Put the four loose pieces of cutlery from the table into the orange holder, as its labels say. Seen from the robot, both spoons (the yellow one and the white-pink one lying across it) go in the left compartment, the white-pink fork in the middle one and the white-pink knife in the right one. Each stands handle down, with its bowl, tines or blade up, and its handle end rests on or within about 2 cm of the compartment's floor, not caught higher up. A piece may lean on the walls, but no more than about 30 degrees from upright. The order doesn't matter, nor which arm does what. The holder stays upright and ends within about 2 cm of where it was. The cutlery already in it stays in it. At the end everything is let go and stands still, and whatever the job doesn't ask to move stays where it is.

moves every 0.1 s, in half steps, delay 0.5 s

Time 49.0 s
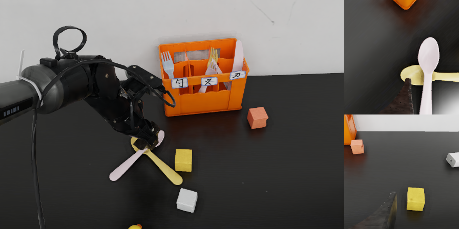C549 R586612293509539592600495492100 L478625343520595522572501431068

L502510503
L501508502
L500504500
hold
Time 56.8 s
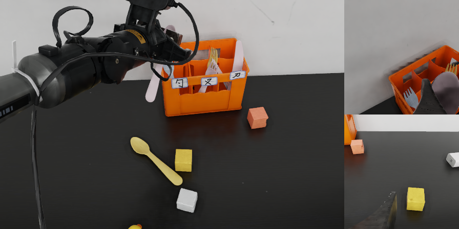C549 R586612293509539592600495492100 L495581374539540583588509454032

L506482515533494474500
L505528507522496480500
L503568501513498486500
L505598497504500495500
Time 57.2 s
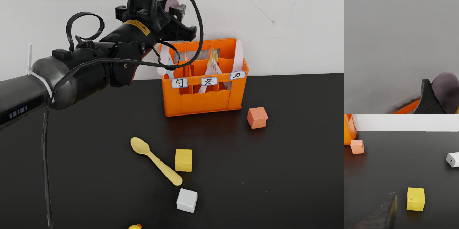C549 R586612293509539592600495492100 L497570379539518590591508459032

L507608493
L507594493
L509592492
L509588492
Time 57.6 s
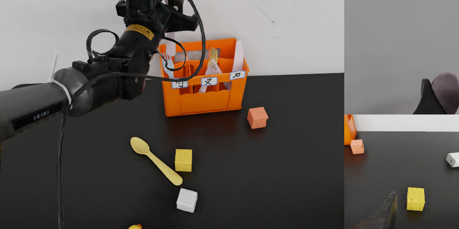C549 R586612293509539592600495492100 L496564382535492593594502465032

L508586490496504501500
L507564493494504502500
L507556493494504502500
L508552494
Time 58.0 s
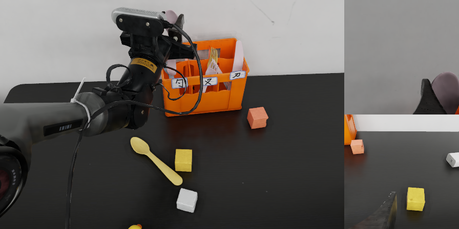C549 R586612293509539592600495492100 L496578381533490594594501466032

L507554493
L507554493
L507548493
L508542494
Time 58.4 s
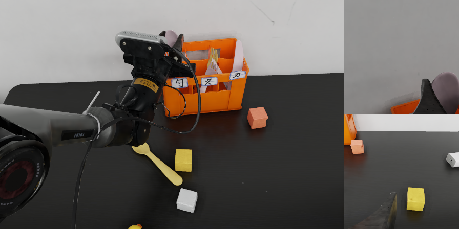C549 R586612293509539592600495492100 L495588380533491594594501466032

L508540494
L509540492
L509542492
L509538492496504501500
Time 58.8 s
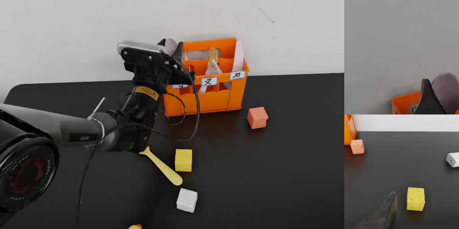C549 R586612293509539592600495492100 L495592380533491594594501467032

L508532494496504501500
L508528494496504501500
L508524494496504501500
L508524494496504501500
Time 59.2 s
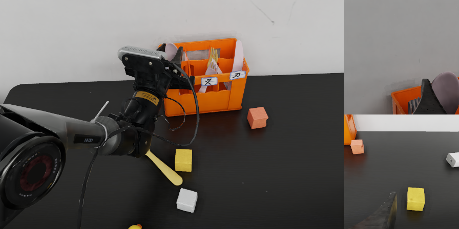C549 R586612293509539592600495492100 L495595380533490594594501467032

L508524494494504502500
L507520495
L505514497
L502508499
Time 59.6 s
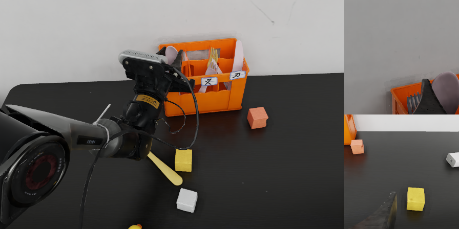C549 R586612293509539592600495492100 L495596380533490594594501467032

L500506500
hold
hold
hold
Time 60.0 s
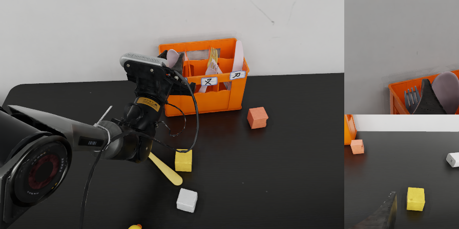C549 R586612293509539592600495492100 L496598379535491593594501465032

hold
hold
hold
L500500500500500500514
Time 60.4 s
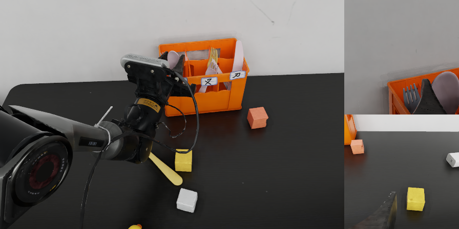C549 R586612293509539592600495492100 L496599379535492593594500465032

L500500500500500500511
L500500500500500500506
hold
hold
hold
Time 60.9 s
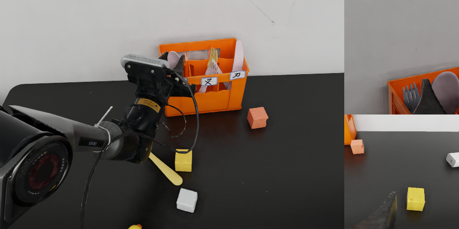C549 R586612293509539592600495492100 L496599379535493593594500465032

hold
hold
hold
hold
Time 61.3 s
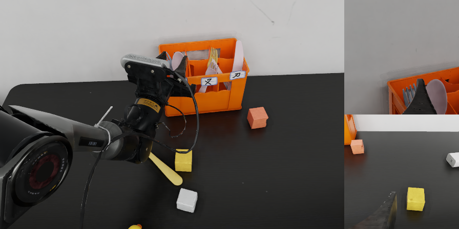C549 R586612293509539592600495492100 L496599379535493593594500465043

L498494494
L495490486
L487476468
L481456452
L480450446494500495500
L480450450487502492500
L483468465473502489500
L482484478462502487500
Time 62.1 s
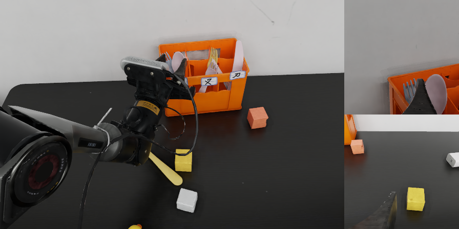C549 R586612293509539592600495492100 L495601378535495593594501465043

L481500486456502486500
L479510488454500486500
L475514488452498487500
L474516487452496487500
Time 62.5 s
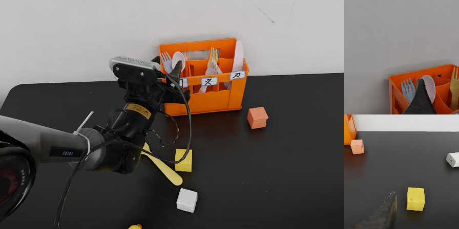C549 R586612293509539592600495492100 L493595369537499593593497463043

L474514487453494489507
L475508488456492489507
L476508487457488491507
L476508487457486491500
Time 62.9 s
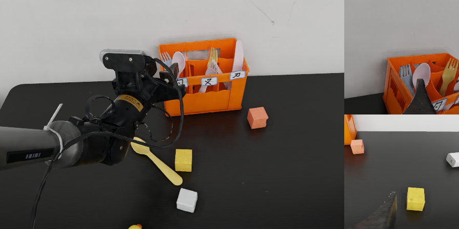C549 R586612293509539592600495492100 L491596366538520590592482465043

L477508484457484494505
L479508483457480491500
L482510481458480495506
L482510478459478497500
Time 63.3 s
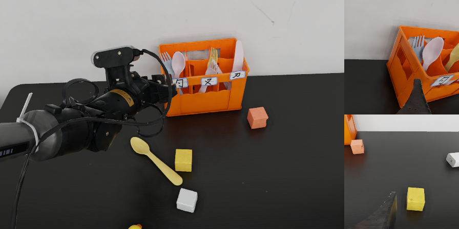C549 R586612293509539592600495492100 L487602363537543582592468476050

L484510477460476499506
L487514475460474499500
L492518474460474501505
L495524472459474504500
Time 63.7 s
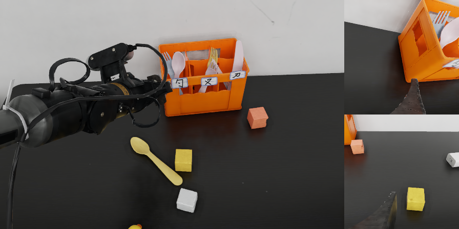C549 R586612293509539592600495492100 L483607360532563571592461494056

L497528471460472506505
L497530468460470506500
L498530470461470507500
L498530470462470509500
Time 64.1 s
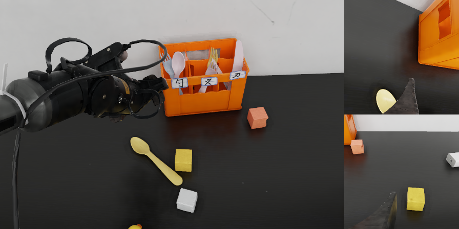C549 R586612293509539592600495492100 L480611356523578558591461516063

L499528474465470510500
L498526477468472510500
L499520484477478509500
L499516488481482508500
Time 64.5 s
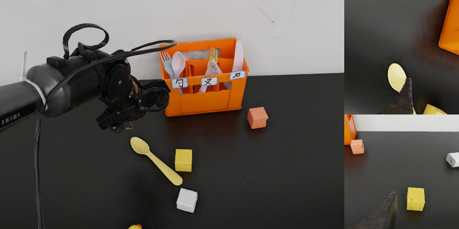C549 R586612293509539592600495492100 L479616352514589543588469536068

L500512490485484506500
L500512493485486506500
L500512493485486506500
L501506494489490505500
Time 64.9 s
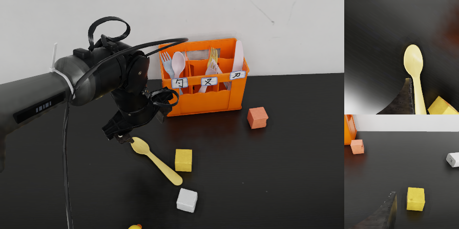C549 R586612293509539592600495492100 L478622347503597525581483555068

L504506495491490504500
L505506494490490502500
L505504497494492502500
L503500498
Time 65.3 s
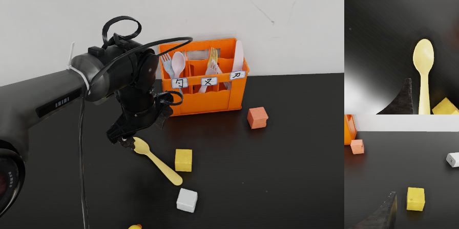C549 R586612293509539592600495492100 L478625345497599514576493565068

L504496499
L504496499
L506496501
L506496501
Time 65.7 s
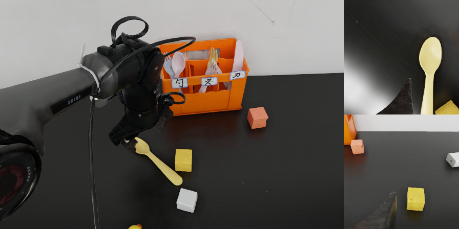C549 R586612293509539592600495492100 L477627344493599508572499569068

L504496499
hold
hold
hold
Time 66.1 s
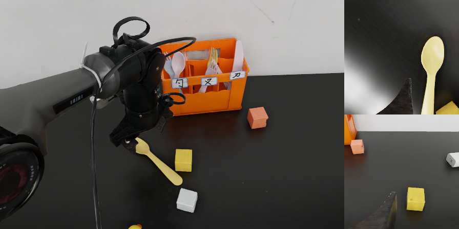C549 R586612293509539592600495492100 L477628344493599508571500570068

hold
L495508506495500496500
L490518510491500494500
L481534518486500487495
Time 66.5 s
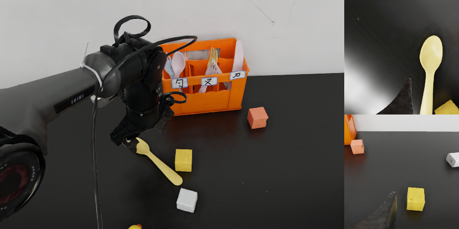C549 R586612293509539592600495492100 L478627344493599507571500570068

L472542522484498487495
L473536521486498487492
L480532516490500490492
L485528513493502490492
L488526511494502492492
L492518510498500494492
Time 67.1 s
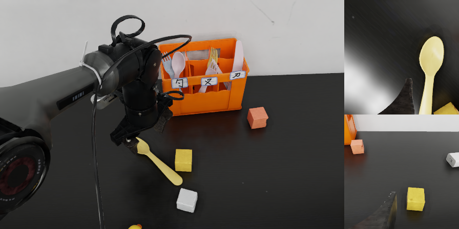C549 R586612293509539592600495492100 L477631345497600502570500571065

L496516508501500497495
L497514507
L497518507
L496520505
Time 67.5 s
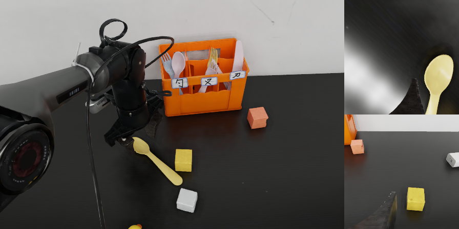C549 R586612293509539592600495492100 L474636347503600495569501572054

L497520502
L494522499
L494518499
L494512499
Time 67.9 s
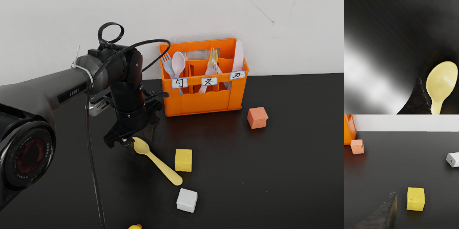C549 R586612293509539592600495492100 L474639347504600494569501573048

L494508499500502500495
L494508499500502500495
L494508499500502500492
L494508499500502500492
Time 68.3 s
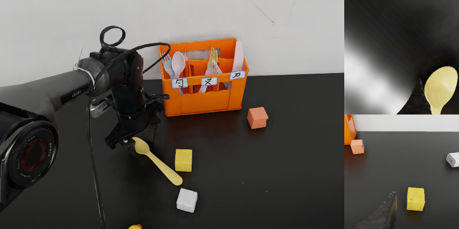C549 R586612293509539592600495492100 L474641348504600495569501573048

L494506499500502500492
L497504499500500500492
L496502498500500500492
L496502498500500500492
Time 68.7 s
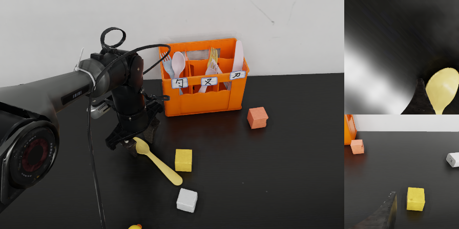C549 R586612293509539592600495492100 L474641348504600495569501573044

L496502498500500500495
L497502499498500501495
L497502499498500501506
hold
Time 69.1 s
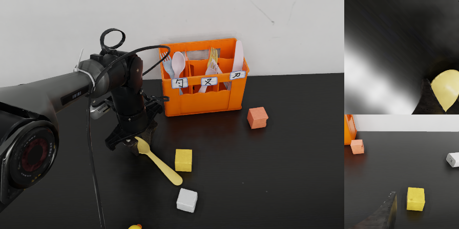C549 R586612293509539592600495492100 L474642348505600495569500572032

hold
hold
L501494504503500501500
L502484510504500499500
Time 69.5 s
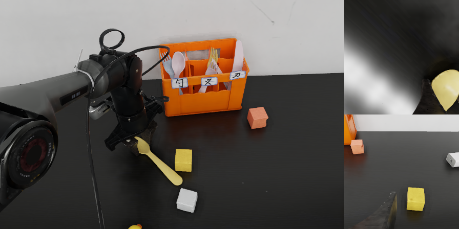C549 R586612293509539592600495492100 L473642348505600496569500572032

L508460521509500496500
L511436534515498494500
L517414542520500494500
L520396542523500491500
L520392540529504489500
L520394535532508487500
L523406530537514484500
L528414527542520480500
L535422519546524478500
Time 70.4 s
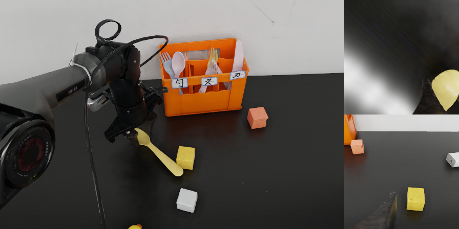C549 R586612293509539592600495492100 L474636352507600500569495572032

L540424516546526475500
L545424515549526476500
L545422515549526476500
L540420516548524479500
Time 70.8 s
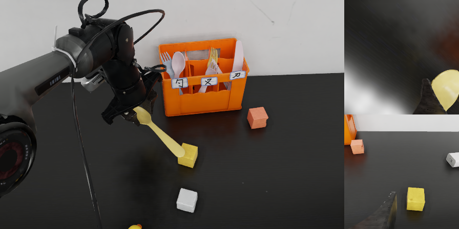C549 R586612293509539592600495492100 L476623357513598515571481567032

L537420515550522480500
L527430515540516484500
L519438514534510489500
L512452511521506492500
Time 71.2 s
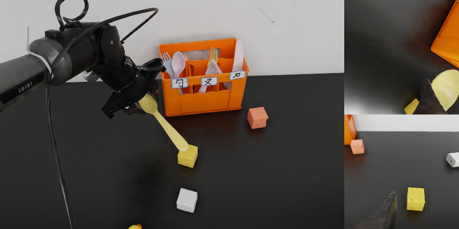C549 R586612293509539592600495492100 L481615359527591533576459550032

L509462506515502494500
L508468504509500496500
L507468503509500496500
L507468503507500495500
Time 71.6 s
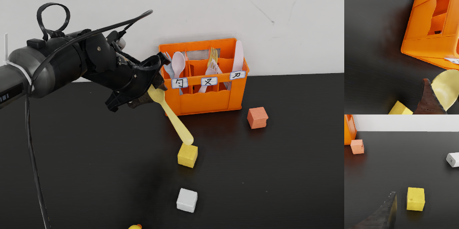C549 R586612293509539592600495492100 L486607360539579546577444531032

L507468503507500495500
L507474503507500495500
L507480503505500497500
L504488502
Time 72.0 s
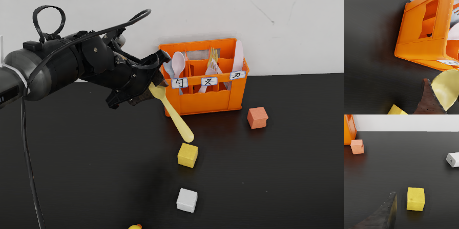C549 R586612293509539592600495492100 L486605361541577549576442528032

L504494502
L501496502
L501496502
hold
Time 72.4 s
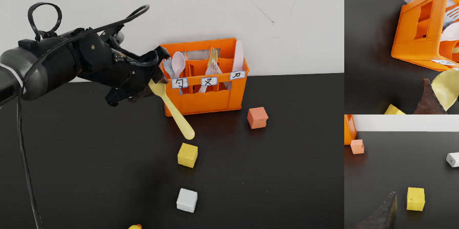C549 R586612293509539592600495492100 L486603361542575551575440527032

hold
hold
hold
hold
L501494504505502504500
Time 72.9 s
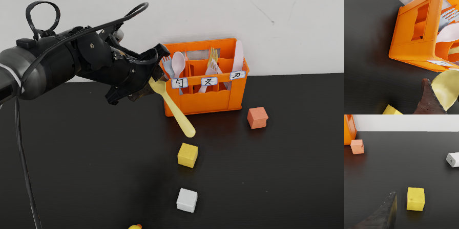C549 R586612293509539592600495492100 L487602362542575552575439526032

L501488509511502505500
L502474520522504511500
L505464528533506516500
L507454534540508519500
L506446537544508518500
L508442536545508515500
L510440535546508514500
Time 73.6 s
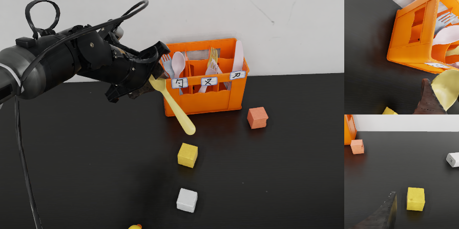C549 R586612293509539592600495492100 L487600363542573554575439524032

L511444529547510516500
L511446526546512517500
L512452521546512517500
L514454520544510518500
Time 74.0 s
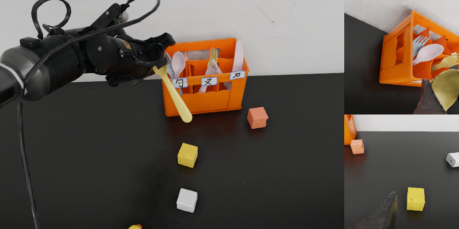C549 R586612293509539592600495492100 L488593368538564567582443508032

L514456517546510517500
L515456514544510518500
L517462510545510520500
L520468511544512521500
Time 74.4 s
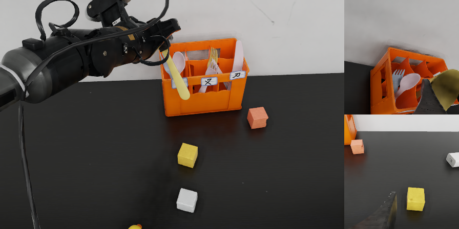C549 R586612293509539592600495492100 L490582374538547580586449489032

L522476507542514522500
L522486507540514523500
L521508505533514523500
L517526503529514524500
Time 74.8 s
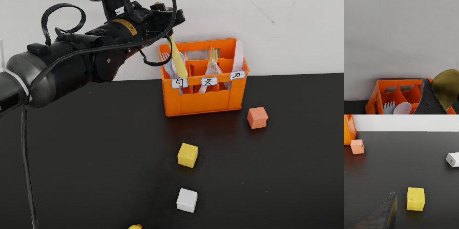C549 R586612293509539592600495492100 L492571377539527588588461473032

L509564503515512521500
L503594505504508519500
L501584504496504512500
L499590503491502508500
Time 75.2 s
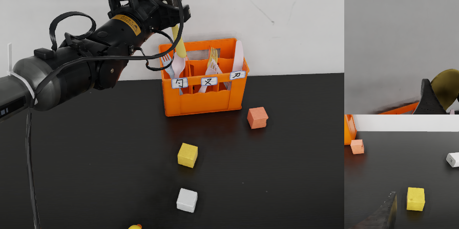C549 R586612293509539592600495492100 L495563377544508590589479459032

L497594502488502508500
L497592502488502508500
L497604502487500509500
L498602501487500509500
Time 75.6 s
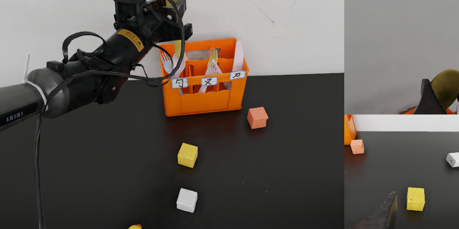C549 R586612293509539592600495492100 L497567377548502587587492452032

L497596499488500508500
L497572499491500504500
L497560499492500503500
L497556499492500503500
